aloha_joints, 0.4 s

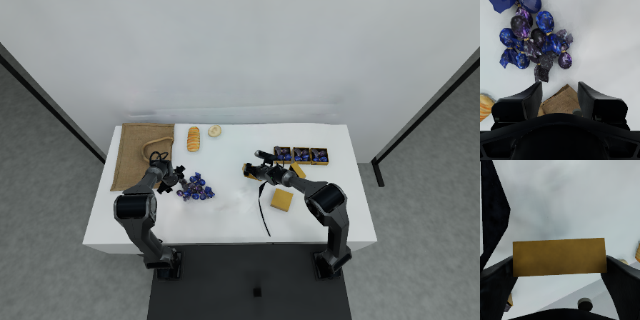R joints 30 115 -67 -2 15 50, 382 -39 113, 44 29 -85, 14 91 39, 85. L joints 1 103 -56 4 41 -52, 326 319 115, 13 3 -99, -77 64 -8, 47. Camera -116 29 1141, 48 0 -88, 0 -100 0
[0.016, 1.794, -0.984, 0.076, 0.713, -0.905, 0.48, 0.519, 2.008, -1.162, -0.033, 0.262, 0.868, 0.85]

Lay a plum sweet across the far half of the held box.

[0.016, 1.794, -0.984, 0.076, 0.713, -0.905, 0.49, 0.551, 2.013, -1.026, -0.215, -0.033, 0.725, 0.83]
